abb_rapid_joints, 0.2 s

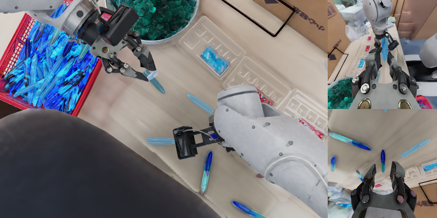R joints 8 -76 -38 -88 -49 -45 33, 362 -63 49, 0 0 -100, 67 75 -1, 42. L joints -4 -25 34 -98 50 -38 40, 334 133 243, 0 -97 -25, -100 -1 1, 13. Camera 193 -13 972, 14 10 -98, 60 -80 0
T_ROB_R: MoveAbsJ [7.6,-75.9,-38.5,-88.2,-49.4,-44.9,32.8], vmax, fine, tool0;
T_ROB_R: g_MoveTo 41.9;
T_ROB_L: MoveAbsJ [-3.7,-24.8,34.1,-98.4,49.6,-38.2,39.8], vmax, fine, tool0;
T_ROB_L: g_MoveTo 13.1;

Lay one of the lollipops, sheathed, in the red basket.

T_ROB_R: MoveAbsJ [7.7,-77.2,-40.4,-87.2,-49.4,-43.5,30.9], vmax, fine, tool0;
T_ROB_R: g_MoveTo 42.4;
T_ROB_L: g_MoveTo 0.0;
